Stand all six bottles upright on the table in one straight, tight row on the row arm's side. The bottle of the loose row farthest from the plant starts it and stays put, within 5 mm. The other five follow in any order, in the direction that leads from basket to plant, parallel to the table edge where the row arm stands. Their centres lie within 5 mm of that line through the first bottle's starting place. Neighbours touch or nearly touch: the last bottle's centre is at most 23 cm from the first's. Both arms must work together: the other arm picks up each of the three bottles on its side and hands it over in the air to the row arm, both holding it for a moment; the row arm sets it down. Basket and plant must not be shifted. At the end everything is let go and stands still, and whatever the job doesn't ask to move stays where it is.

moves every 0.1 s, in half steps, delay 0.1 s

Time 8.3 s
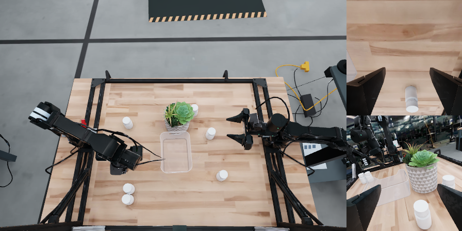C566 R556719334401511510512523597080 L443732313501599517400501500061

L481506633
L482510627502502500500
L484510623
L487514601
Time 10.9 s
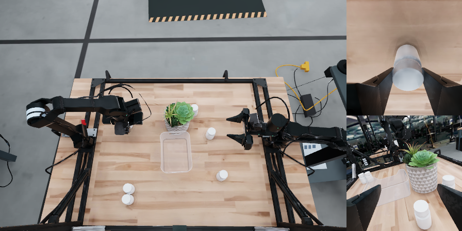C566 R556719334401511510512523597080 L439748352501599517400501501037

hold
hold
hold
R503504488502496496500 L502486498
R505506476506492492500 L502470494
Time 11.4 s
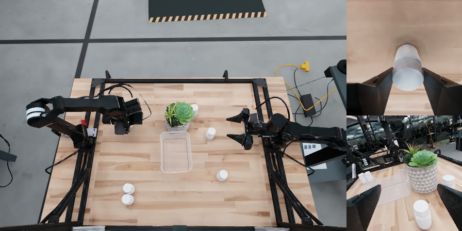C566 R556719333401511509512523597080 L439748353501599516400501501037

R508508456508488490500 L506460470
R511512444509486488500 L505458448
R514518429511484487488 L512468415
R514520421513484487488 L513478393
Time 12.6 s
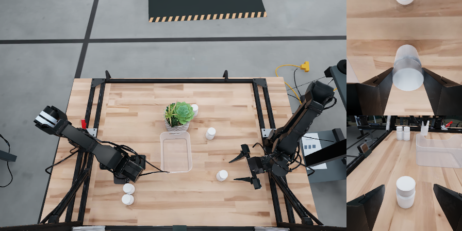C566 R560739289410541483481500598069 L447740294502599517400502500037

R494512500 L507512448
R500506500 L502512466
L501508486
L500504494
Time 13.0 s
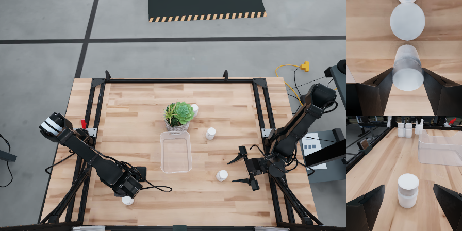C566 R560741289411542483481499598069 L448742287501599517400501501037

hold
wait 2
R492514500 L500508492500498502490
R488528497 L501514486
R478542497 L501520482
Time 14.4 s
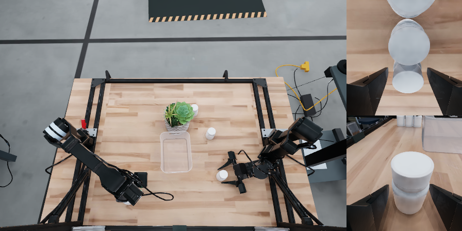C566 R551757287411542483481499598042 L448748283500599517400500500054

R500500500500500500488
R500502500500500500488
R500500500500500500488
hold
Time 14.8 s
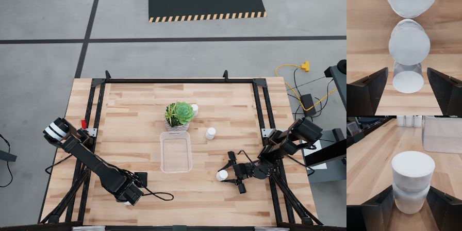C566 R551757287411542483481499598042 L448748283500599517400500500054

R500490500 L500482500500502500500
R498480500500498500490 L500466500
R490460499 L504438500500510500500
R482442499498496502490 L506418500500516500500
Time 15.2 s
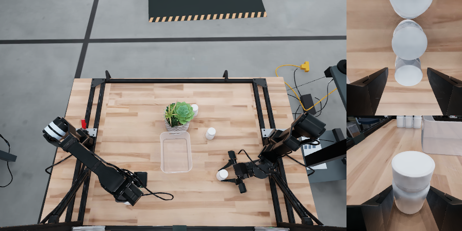C566 R551754287411542482480499598042 L448744283500599517400500501054

R454426500500492502490 L524400501500536498508
R430418498500488500490 L538394504502554498508
R402416499500484500490 L554414505502570498506
R388422502500482500490 L562432505502578498500
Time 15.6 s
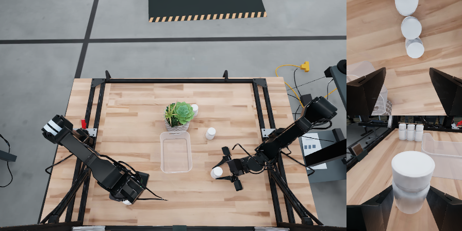C566 R540740288412542477475500597042 L454725283505599516404500529061

R372438504500480502490 L568452505502578498500
R366456503502480500490 L570460508502576498500
R362476503502482500490 L566468509500560500500
R360486503500482500490 L562472511500550500500
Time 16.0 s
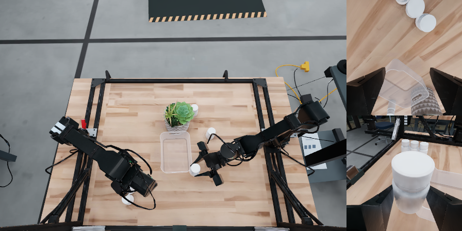C566 R511729289416543465462500592042 L469714284513599510436501576062

R362498501500482500490 L544484510500532500500
R366500497500482500490 L531492514502520500500
R386502494500486500490 L518498509500506500500
R404500491500490502490 L506498502
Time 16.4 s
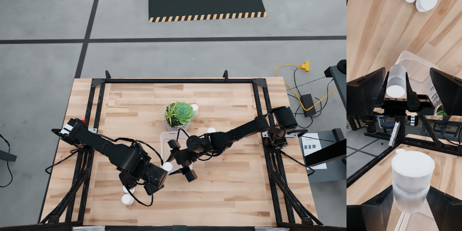C566 R485730289421543457452500588042 L476712286514599508448500585062

R436502489
R459500488
R482500495
R494500498
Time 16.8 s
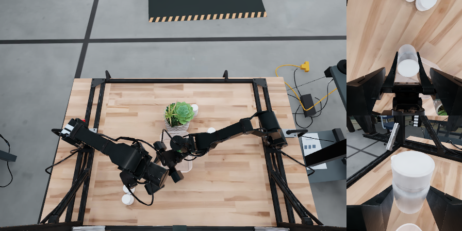C566 R476731287422543454450500586042 L476712286513599508448500585062

hold
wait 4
L504514502500500498500
L506526506
L508538508500500498500
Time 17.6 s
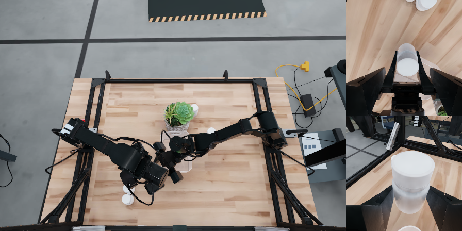C566 R475731287422543454449500586042 L476715287514599508447501585062

L510542506
L508534502
L506524502
L502512500500500498464
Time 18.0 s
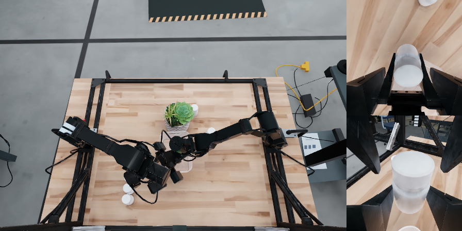C566 R475731287422543454449500586042 L478722288515599507447501585062

L500506500500500498464
L500500500500500500475
L500498500500500500490
L500500502500500500490
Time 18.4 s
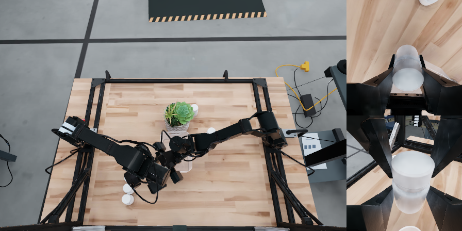C566 R475731287422543454449500586042 L478722288515599507447502585037

L502500500500500500490
hold
hold
hold
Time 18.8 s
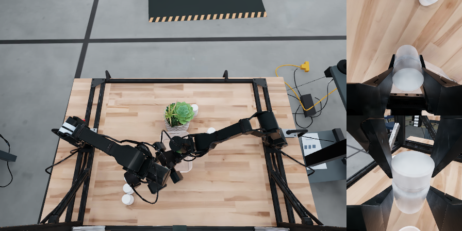C566 R475731287422543454449500586042 L478722288515599507447502585037

hold
R500498500502498500527
R500498498502498500527
R500498502500500500521
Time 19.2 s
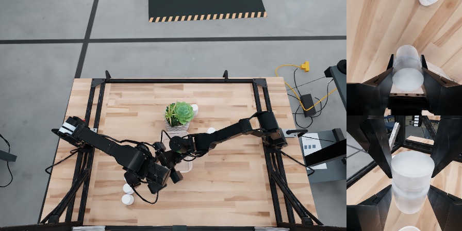C566 R475731287422543454449500586055 L478722288515599507447502585037

hold
hold
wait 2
R516500507 L482502493500496500490
R529502513500502500500 L465502486500490500490
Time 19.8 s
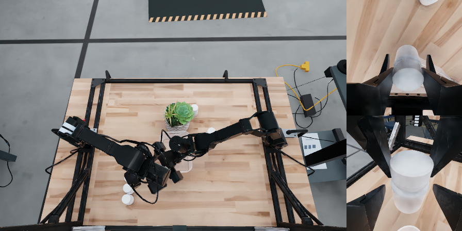C566 R476731287422543454449500586067 L477722287515599507447502585037

R557502519500512500500 L446516493500472502490
R579498524500520500500 L436526505498456502490
R602496535500528500500 L431544527498438502490
R618498544500532500500 L432552543498426502490
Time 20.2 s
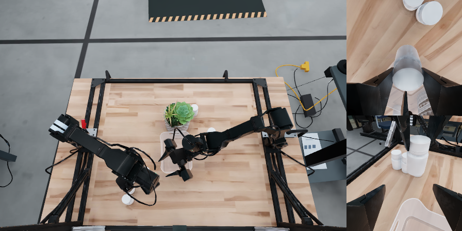C566 R489730291419543462457499590067 L467726287513599510430502571037

R621500560500528500500 L433560551500420504490
R619500570500522502500 L433560551498420504490
R612504580498514500500 L442554537498432504490
R608506586500512500500 L451548524500442504490
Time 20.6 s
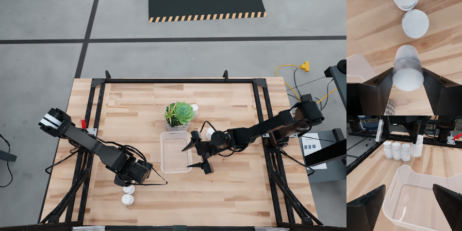C566 R515729305412542477475499597067 L452737298504599516402501520037

R606514591500508500500 L468536504500462502490
R606520591 L482526495500476500490
R600522591 L494514494498490500490
R596526591 L498506498
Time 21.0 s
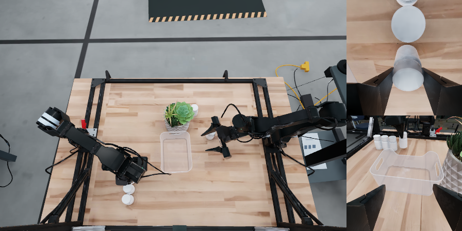C566 R534731321411542480478500598067 L448742298501599517400501502037

R582528582
R570530574
R544534550
R524536535
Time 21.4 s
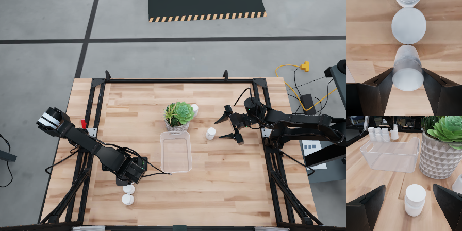C566 R549736337411541480478500598067 L448743298501599516400501501037

R507528514500502500500
R498520506
R496510498
hold
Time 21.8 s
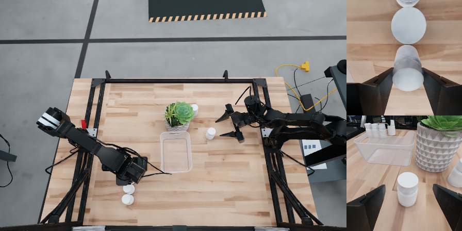C566 R550741340411541481479500598067 L448743298500599516400500501037

hold
hold
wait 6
R494512500 L500508494
R486524497 L499514488
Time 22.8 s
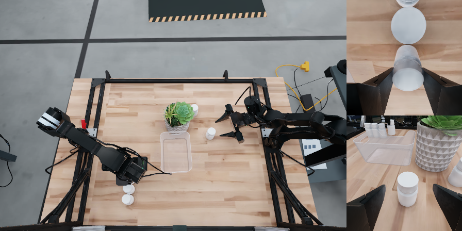C566 R550742340411541481479500598067 L448743298500599516400500501037

R474542493 L499520486
R468550494 L499522484
R470552492 L501520490
R472546495 L500516494
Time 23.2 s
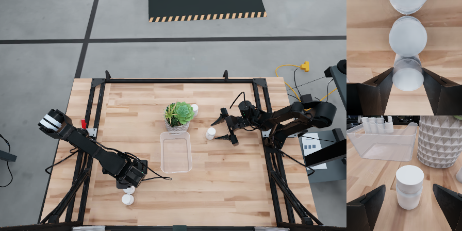C566 R545750339411541481479500598067 L448747295500599516400500501037

R480536495 L502508498500498500518
R486524499 L500502500500500500518
R492512500502500500462 L500502500500500500514
R496504500500500500462
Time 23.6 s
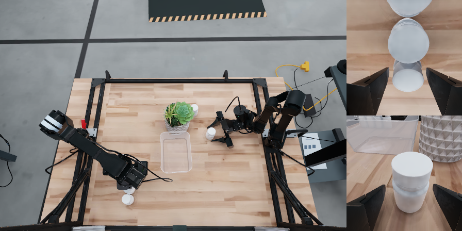C566 R542757338411541481479500598056 L448748295500599516400500500053

R498500500500500500473
R498500500500500500488
R498500500500500500488
R500500502500500500488
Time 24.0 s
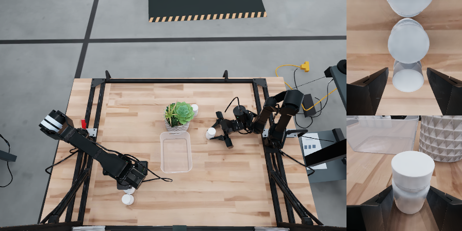C566 R542757338411542481479500598042 L448748294500599516400500500053

hold
hold
hold
hold
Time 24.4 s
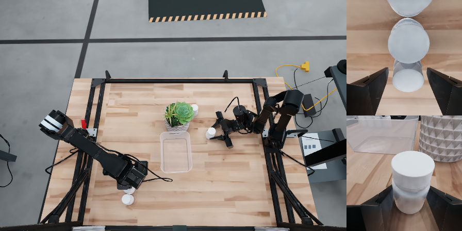C566 R542757338411542481479500598042 L448748295500599516400500500053

R498490500 L500482498
R498482498 L500468500500504500500
R496462492 L504436498500510500500
R491450486 L506418498500514500500
R478436465 L527398485500534498509
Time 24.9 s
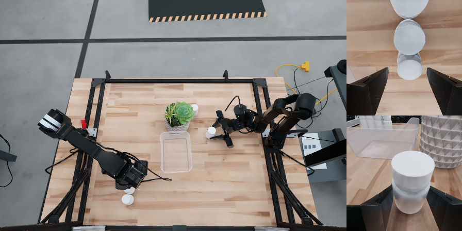C566 R541752337411541481479500598042 L449740294501599516400500504053

R465426446 L541392482502552498509
R448420425 L559406475502568498506
R440426411 L565426473502576498500
R427436402 L570448471502576498500
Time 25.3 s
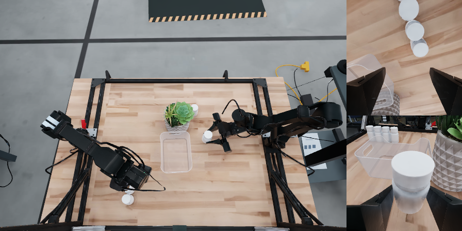C566 R533738325411542481479499598042 L457721290506599515409500541061

R419448402500498502490 L569456473502576498500
R407466407500494500490 L563468485502562498500
R398476409500492500490 L558474493500550498500
R388490418500486500490 L544488502500532500500
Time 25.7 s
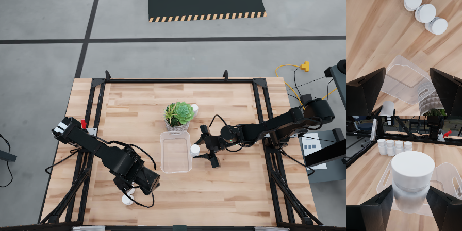C566 R516729306412542478476499597042 L471713285513599510438500578061

R383498428500478500490 L532494508500520500500
R381502442500472500490 L516498505500508500500
R382506448500468500490 L504498500
R398506463500472500490
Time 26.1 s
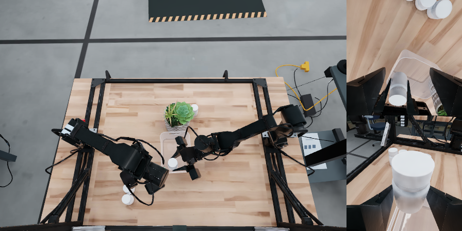C566 R489730291418543463459500591042 L476712286514599508448500585061

R415504470500478500490
R443504483500488498490
R463502488500494498490
R484502493
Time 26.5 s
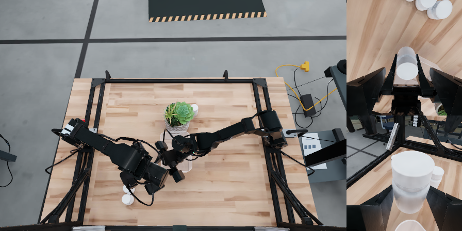C566 R476731287422543455450500586042 L476713286514599508448500585061

R494502498
hold
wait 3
L502514504500500498500
L504524504500500496500
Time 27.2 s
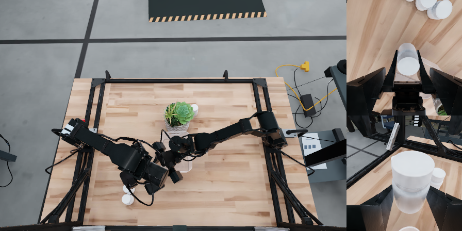C566 R475731287422543454449500586042 L476713287514599508448500585061

L508536506
L508540504500500496500
L508534504
L504522502
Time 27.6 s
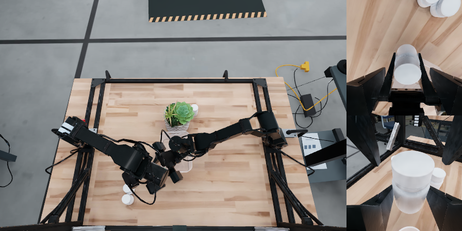C566 R475731287422543454449500586042 L477720287517598508447502585061

L502510500498502500465
L502504500498500500465
L502500500500500500476
L502500500500500500490
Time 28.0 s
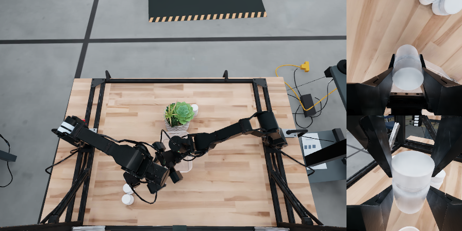C566 R475731287422543454449500586042 L477722288516598508448502585037

L502498500500500498490
L500498500500500500490
hold
hold
hold
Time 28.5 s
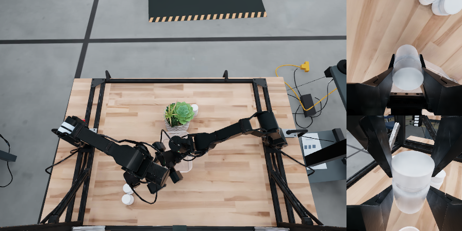C566 R475731287422543454449500586042 L477722288516598508448502585037

hold
R500502500500500500527
R500498500500500502527
R502500500500500500520
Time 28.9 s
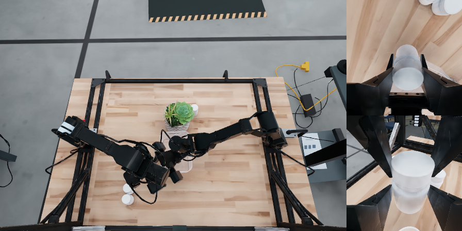C566 R475731287422543454449500586064 L477722288516598508448502585037

hold
hold
hold
hold
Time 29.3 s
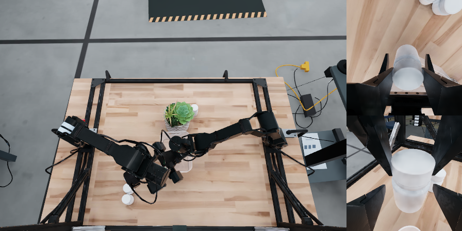C566 R475731287423543454449500586067 L477722288516598508448502585037

R516498509500502502500 L482502493500494500490
R533502516500506500500 L465504486500490500490
R561506527500520500500 L452514502500474500490
R580506532500530500500 L447522523498460502490
R604508547500544500500 L447536557498440504490
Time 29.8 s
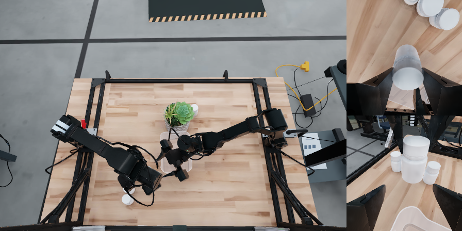C566 R484731291419543461456499590067 L470723288515598510438502578037

R617506562500554500500 L446546577498428504490
R618512580500552500500 L440556587498422502490
R609512596500546500500 L434562585498418504490
R597512607500532500500 L435558559498430504490
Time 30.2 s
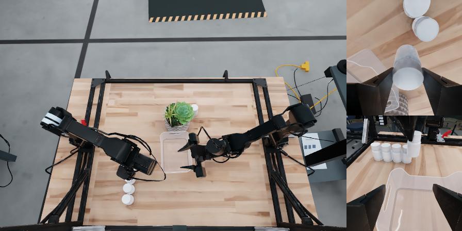C566 R507732303410543490488498599067 L459732303507599515408501539037

R586510615500524500500 L438552537498442502490
R574512624500518500500 L455540512498462502490
R566512627500514500500 L476528497500474502490
R553512633500508500500 L494512494500488500490
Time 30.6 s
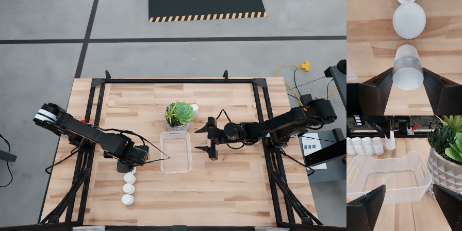C566 R524734327410542506506499600067 L449741310500599516400500503037

R541510634500506502500 L498506498
R529510634
R521512631
R510516613500502500500
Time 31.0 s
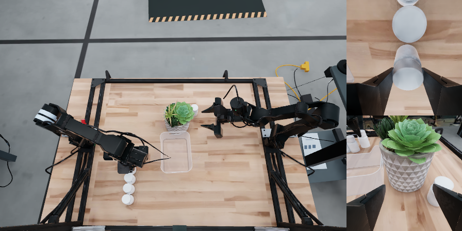C566 R532736357410542509510500600067 L448742309500599516400500500037

R501520590
R491524552500502500500
R489526525
R490516503
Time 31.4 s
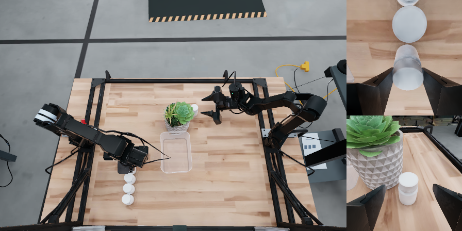C566 R532740370410542510511500599067 L448742309500599516400500500037

R496506504
hold
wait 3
R492510500 L498506492
R486524501500502500500 L499514486
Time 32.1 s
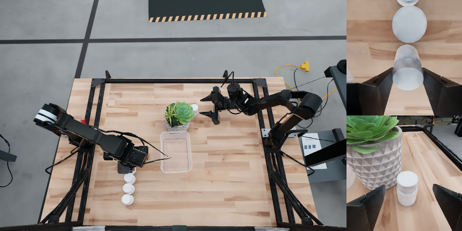C566 R530742370410542510511500599067 L448743309500599516400500500037

R474540501 L499520482
R468550504 L501522484
R468552506 L501520490
R472548505 L500516494
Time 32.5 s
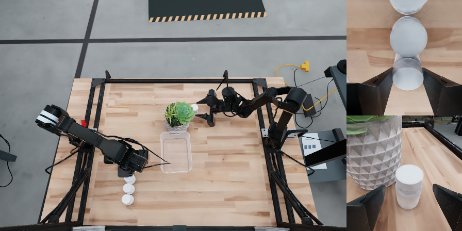C566 R526750371410542511512500599067 L448746306500599516400500500037

R480534501 L500510498500502500518
R488524501 L500504498500502500518
R492510502500500500462 L500500500500500500514
R498506502500500500462
